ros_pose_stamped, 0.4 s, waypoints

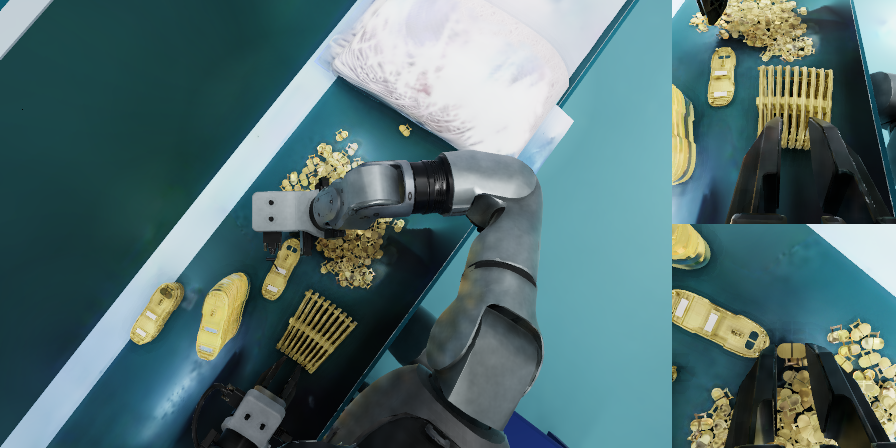R 241 -141 46, 35 30 -89, 62 -78 -2, 18. L 118 17 72, 7 -85 -52, -100 -9 1, 17. Camera 136 -108 759, 8 -10 -99, -78 -63 0
right_pose: {position: {x: 0.2406, y: -0.1412, z: 0.0460}, orientation: {x: -0.918, y: -0.320, z: -0.218, w: 0.085}}
right_gripper: {position: 0.0178}
left_pose: {position: {x: 0.1176, y: 0.0171, z: 0.0723}, orientation: {x: 0.644, y: -0.586, z: 0.361, w: 0.334}}
left_gripper: {position: 0.0167}

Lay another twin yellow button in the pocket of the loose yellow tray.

right_pose: {position: {x: 0.2363, y: -0.1309, z: 0.0473}, orientation: {x: -0.849, y: -0.470, z: -0.206, w: 0.123}}
right_gripper: {position: 0.0130}
left_pose: {position: {x: 0.1176, y: 0.0172, z: 0.0723}, orientation: {x: 0.645, y: -0.586, z: 0.361, w: 0.333}}
left_gripper: {position: 0.0172}
